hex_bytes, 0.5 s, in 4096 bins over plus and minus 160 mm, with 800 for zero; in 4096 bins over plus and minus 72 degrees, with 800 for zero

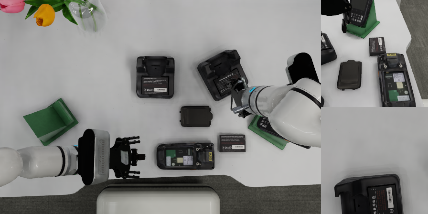R 183 794 105, -9 98 17, 38 19 -90, 56. L -45 780 -39, 71 71 0, 0 0 -100, 0. Camera 878, 0 99 10, 100 0 0

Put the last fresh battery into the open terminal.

8527008108337FE794154800800800800800800FFF
